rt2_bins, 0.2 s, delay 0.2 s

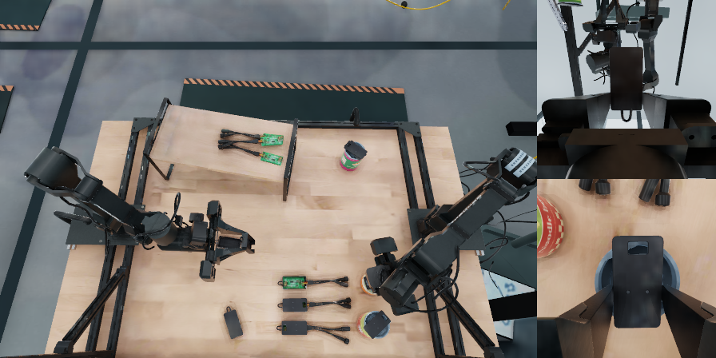R -151 -281 70, -3 16 -99, 98 22 1, 34. L -89 88 214, -3 -100 3, 100 -3 -1, 35. Camera -301 31 1027, 42 0 -91, 1 -100 1

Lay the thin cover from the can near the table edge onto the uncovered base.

0 130 169 122 128 128 117 255 128 128 128 128 128 128 255
